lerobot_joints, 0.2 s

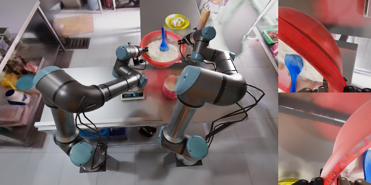R joints 66 -72 99 -148 -63 -30, 733 -342 240, 60 24 -76, -28 96 8, 18. L joints 49 -68 103 -175 -84 -38, 669 -62 241, 64 -41 -65, 15 90 -42, 23. Camera -113 -4 1056, 48 -1 -88, -5 -100 -2
{"right_j1.pos": 66.3, "right_j2.pos": -71.9, "right_j3.pos": 99.0, "right_j4.pos": -148.0, "right_j5.pos": -63.0, "right_j6.pos": -30.4, "right_grip.pos": 21, "left_j1.pos": 49.1, "left_j2.pos": -68.3, "left_j3.pos": 103.4, "left_j4.pos": -174.6, "left_j5.pos": -83.9, "left_j6.pos": -38.0, "left_grip.pos": 26}

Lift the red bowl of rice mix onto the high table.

{"right_j1.pos": 64.8, "right_j2.pos": -69.9, "right_j3.pos": 95.9, "right_j4.pos": -146.6, "right_j5.pos": -62.5, "right_j6.pos": -31.7, "right_grip.pos": 0, "left_j1.pos": 48.6, "left_j2.pos": -65.9, "left_j3.pos": 99.6, "left_j4.pos": -173.3, "left_j5.pos": -83.3, "left_j6.pos": -38.4, "left_grip.pos": 0}
